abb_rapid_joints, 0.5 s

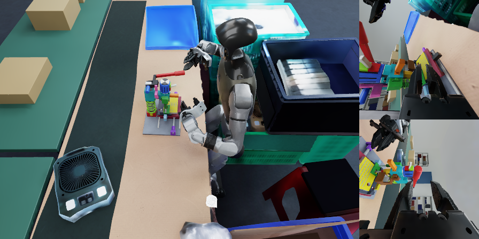R joints 18 -40 -33 -36 -10 -50 31, 193 -116 247, 60 80 1, -1 -1 100, 34. L joints -16 40 -15 -13 13 -40 -56, 201 8 114, 10 -93 -36, -47 28 -84, 8. Camera 260 737 948, -3 -61 -79, -100 5 0
T_ROB_R: MoveAbsJ [17.8,-39.8,-33.4,-35.7,-10.0,-49.7,31.1], vmax, fine, tool0;
T_ROB_R: g_MoveTo 33.9;
T_ROB_L: MoveAbsJ [-16.2,39.7,-14.7,-13.2,12.9,-40.4,-55.6], vmax, fine, tool0;
T_ROB_L: g_MoveTo 8.2;

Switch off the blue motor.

T_ROB_R: MoveAbsJ [17.8,-39.9,-33.4,-35.7,-10.0,-49.8,31.1], vmax, fine, tool0;
T_ROB_R: g_MoveTo 33.8;
T_ROB_L: MoveAbsJ [-16.5,41.9,-10.2,-16.7,7.2,-38.2,-55.6], vmax, fine, tool0;
T_ROB_L: g_MoveTo 11.5;
